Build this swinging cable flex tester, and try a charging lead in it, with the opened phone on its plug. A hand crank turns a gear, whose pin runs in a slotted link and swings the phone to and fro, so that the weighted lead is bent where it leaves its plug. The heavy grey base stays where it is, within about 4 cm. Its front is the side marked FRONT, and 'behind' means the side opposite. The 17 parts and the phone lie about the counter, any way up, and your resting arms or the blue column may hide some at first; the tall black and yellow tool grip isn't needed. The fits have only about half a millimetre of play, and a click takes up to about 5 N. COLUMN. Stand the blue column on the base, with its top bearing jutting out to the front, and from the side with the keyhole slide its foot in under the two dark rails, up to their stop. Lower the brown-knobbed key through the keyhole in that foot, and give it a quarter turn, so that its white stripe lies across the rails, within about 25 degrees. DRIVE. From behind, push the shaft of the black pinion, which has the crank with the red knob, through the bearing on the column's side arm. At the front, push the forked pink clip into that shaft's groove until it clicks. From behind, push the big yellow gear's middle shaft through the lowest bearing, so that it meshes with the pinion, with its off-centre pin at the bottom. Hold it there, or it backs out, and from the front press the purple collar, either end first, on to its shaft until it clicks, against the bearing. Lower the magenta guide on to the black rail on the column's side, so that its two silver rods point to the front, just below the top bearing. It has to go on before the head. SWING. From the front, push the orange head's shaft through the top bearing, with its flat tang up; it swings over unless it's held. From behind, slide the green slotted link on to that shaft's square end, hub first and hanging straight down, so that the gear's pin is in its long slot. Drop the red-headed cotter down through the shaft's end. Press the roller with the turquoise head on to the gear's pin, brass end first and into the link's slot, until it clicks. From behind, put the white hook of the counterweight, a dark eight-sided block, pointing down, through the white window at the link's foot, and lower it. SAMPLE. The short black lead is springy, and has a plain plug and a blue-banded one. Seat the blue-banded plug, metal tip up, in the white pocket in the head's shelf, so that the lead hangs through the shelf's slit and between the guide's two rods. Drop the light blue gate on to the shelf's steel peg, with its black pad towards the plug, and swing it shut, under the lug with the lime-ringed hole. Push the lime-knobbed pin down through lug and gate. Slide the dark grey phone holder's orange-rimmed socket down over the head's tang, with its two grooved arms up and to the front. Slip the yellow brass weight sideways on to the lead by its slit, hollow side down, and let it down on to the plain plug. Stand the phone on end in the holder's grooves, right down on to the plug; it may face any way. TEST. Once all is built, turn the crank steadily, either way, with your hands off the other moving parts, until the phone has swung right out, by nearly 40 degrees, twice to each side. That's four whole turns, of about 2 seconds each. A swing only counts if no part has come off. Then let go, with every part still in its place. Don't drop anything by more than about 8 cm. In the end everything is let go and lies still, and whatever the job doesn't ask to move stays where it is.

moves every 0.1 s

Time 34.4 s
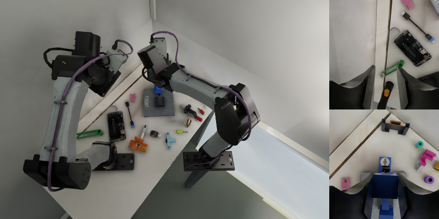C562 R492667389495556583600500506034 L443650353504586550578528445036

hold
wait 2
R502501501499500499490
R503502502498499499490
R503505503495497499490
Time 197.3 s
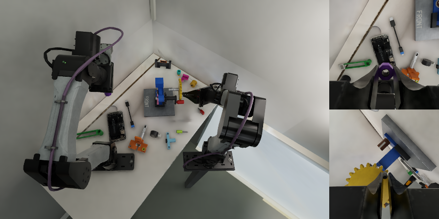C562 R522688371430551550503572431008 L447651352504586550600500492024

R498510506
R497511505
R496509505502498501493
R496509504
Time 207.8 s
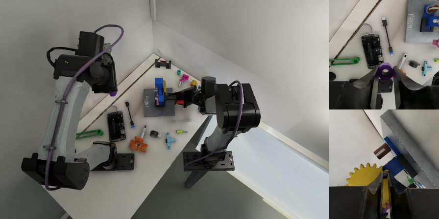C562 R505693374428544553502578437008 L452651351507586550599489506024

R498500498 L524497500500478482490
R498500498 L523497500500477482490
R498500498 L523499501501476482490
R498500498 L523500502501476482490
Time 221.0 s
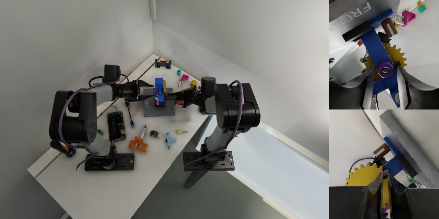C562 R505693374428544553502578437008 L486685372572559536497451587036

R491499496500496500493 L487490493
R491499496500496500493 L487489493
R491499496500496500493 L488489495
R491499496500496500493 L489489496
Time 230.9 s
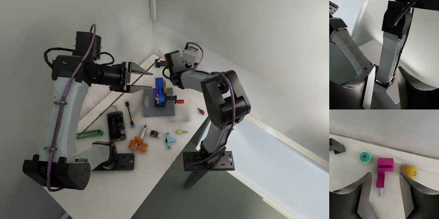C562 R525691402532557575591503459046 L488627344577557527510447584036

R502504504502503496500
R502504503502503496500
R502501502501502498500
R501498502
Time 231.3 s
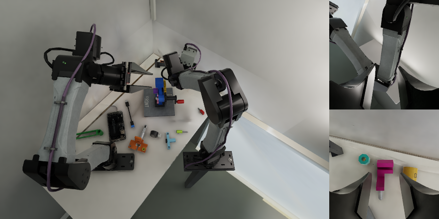C562 R525692402535555575590501457046 L488627344577557527510447584036

R501498501
hold
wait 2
R502504501500501500500
R504508503
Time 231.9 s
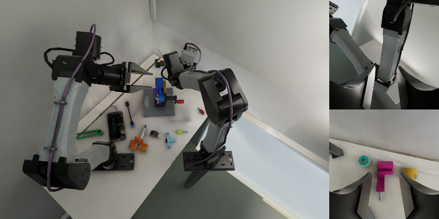C562 R525692403536555576590501456046 L488627344577557527510447584036

R505515507
R504520509501500500500
R506521508
R507520507
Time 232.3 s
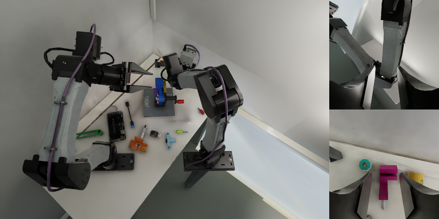C562 R525696406536553576590501456046 L488627344577557527510447584036

R507517504
R506516500
R504514497
R503513495
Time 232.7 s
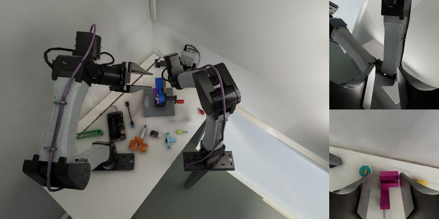C562 R526697409537552577590503456046 L488627344577557527510447584036

R503514494497499500500
R504514493496499500500
R504514492496499500500
R504513492496499500500
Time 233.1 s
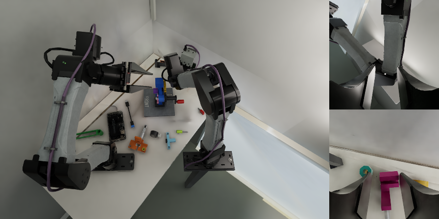C562 R526698409537551578590503456046 L488627344577557527510447584036

R504513492496499500471
R503512493496499500471
R501508496497499500482
R501508496497499500486
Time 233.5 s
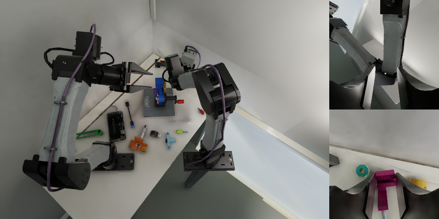C562 R527699408537552577590502456032 L488627344577557527510447584036

R501507495497499500486
R501507495497499500486
R499500493497499500490
R497492491497499500490
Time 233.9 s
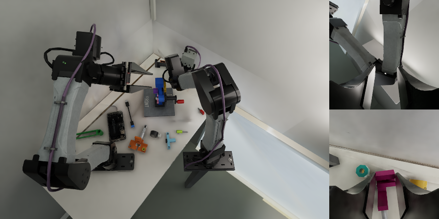C562 R527699408537552577590503456032 L488627344577557527510447584036

R496482489497500500490
R495470487497500500490
R495471489
R495471497
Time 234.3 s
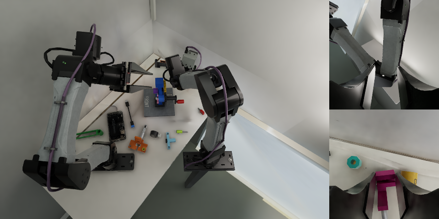C562 R529699403538557573590496456032 L488627344577557527510447584036

R492471505505500502490
R491470508507500503490
R491470508508500503490
R491470509508501503490
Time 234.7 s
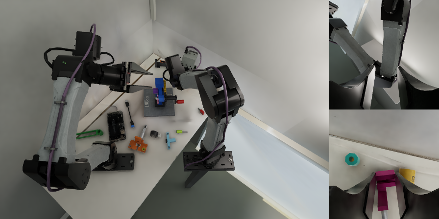C562 R528698402537558572590496457032 L488627344577557527510447584036

R492471510508501503490
R495478509507501502490
R500489504504502500490
R502498500
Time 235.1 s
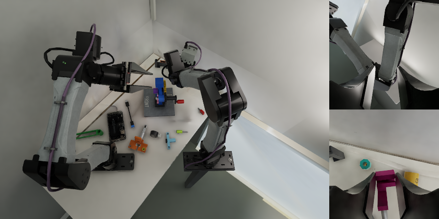C562 R526692405535555576590501457032 L488627344577557527510447584036

R503501500
R502501500
R502501500
hold
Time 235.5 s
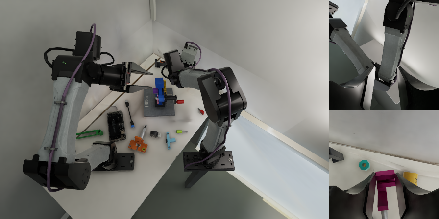C562 R526691405537554576590501456032 L488627344577557527510447584036

hold
R500502500
R500502500
R500502500
R500502500
R499498500501500503490 L498499502504501500500
R499493500502501506490 L496498504507502501500
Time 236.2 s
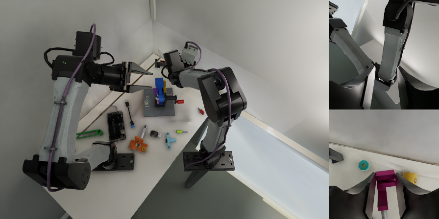C562 R526691405537554576589501455032 L488627344577557527511446584036

R496482498505502512490 L494496507513504503500
R492472496508502517490 L492494509519507504500
R485462494511502522490 L490493512523508506500
R481460493512502524490 L490493513526509507500
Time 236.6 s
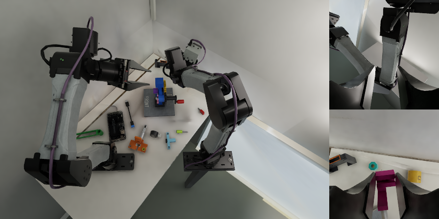C562 R524682404533552579586518453032 L486625346577556531518435574036

R480466490511502525490 L491494514526510508522
R480471489510502526490 L490495516527510508522
R478473488509502526490 L490497518526510509513
R478474487509502526490 L490498520526510510500
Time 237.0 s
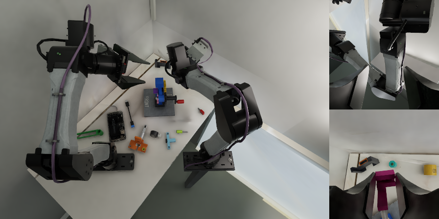C562 R520671403525548584577544453032 L484624351576554536530422555058

R478476486509502526490 L491499521526511511500
R478477486509502526490 L491500523527512511500
R478478486509502526490 L491502524526512511500
R479480486509502526490 L492503524526513512500
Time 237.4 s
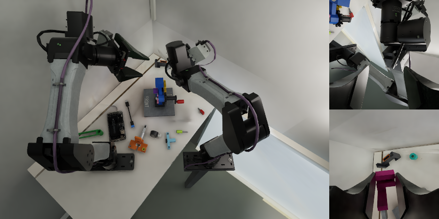C562 R514661400517543589561566457032 L483623357575553539543416532058

R479481486509502526490 L494504524526513512500
R480482487510502526490 L494504524526513512500
R480480488511502527490 L495505523525514512500
R482479490512503527490 L495505524525514512500
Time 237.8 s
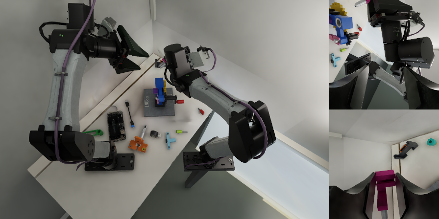C562 R508655396510539592543581461032 L482624363575553540555417508058

R483475492513504527490 L497506523525515511500
R485474494514505527490 L498508521525516511500
R488474494514505527490 L500507519525517511500
R490475495514506527490 L501507519525517511500
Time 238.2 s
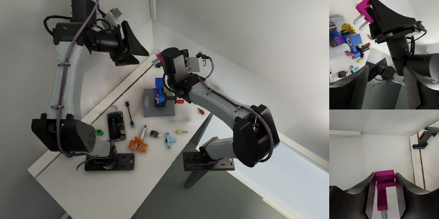C562 R503649393506532595520592468032 L481626369575552540562424483058

R493478496513505523490 L502506518524518510500
R495480497511504520490 L502507517524518510500
R499486498508503514490 L503507516524518509500
R501489498506502509490 L504507514524519509500
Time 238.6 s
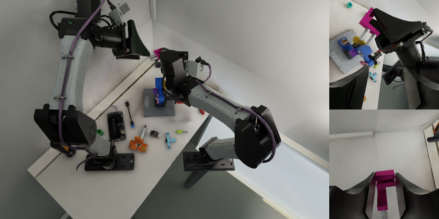C562 R501646393505526596504596474032 L482629374576553538565436459058

R501492498505500506490 L504506514524519509500
R501494498504500504490 L504505514524519508500
R501496498503499503490 L505506513523519508500
R500496498503499503490 L505506511522520507500
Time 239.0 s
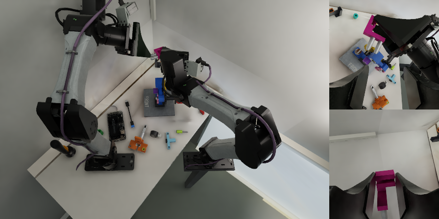C562 R501645393506524597502597476032 L483631377577553535561453437058

R500497498502499503490 L506505510522520507500
R499497499 L506506509522521507500
L505504505516516505500
L506504504513515504500
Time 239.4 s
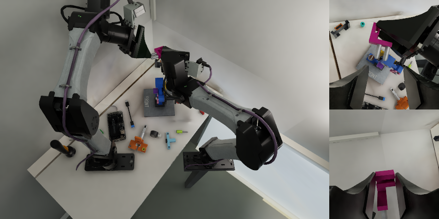C562 R501643392505522597499597478032 L484633381578553533553471421058

R499501500 L506504502511514503500
R499502500 L506506502511515503500
R498501499 L506507501508514503500
R498501499 L506507500507513503500
